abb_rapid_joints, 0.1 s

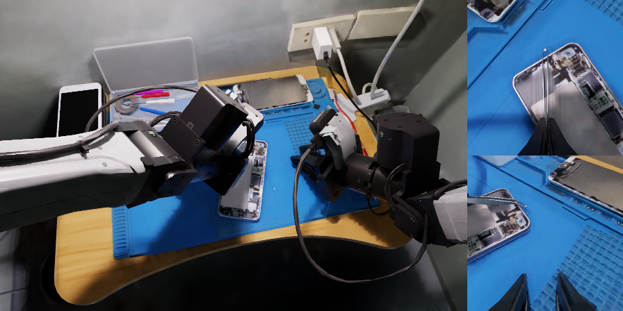R joints 16 93 20 35 -27 -19, 306 -144 24, 55 63 -55, 75 -67 -1, 24. L joints -49 106 60 -10 -4 -6, 302 -13 30, 42 -37 -83, -66 -75 0, 3. Camera 53 2 548, 44 -4 -90, -4 -100 3
T_ROB_R: MoveAbsJ [15.7,92.7,20.1,34.7,-26.9,-18.7], vmax, fine, tool0;
T_ROB_R: g_MoveTo 24.1;
T_ROB_L: MoveAbsJ [-48.7,106.4,60.3,-10.1,-4.0,-5.6], vmax, fine, tool0;
T_ROB_L: g_MoveTo 3.3;

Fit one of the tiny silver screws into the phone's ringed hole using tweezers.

T_ROB_L: MoveAbsJ [-49.3,102.4,56.1,-6.2,-3.9,-5.2], vmax, fine, tool0;
T_ROB_L: g_MoveTo 0.0;
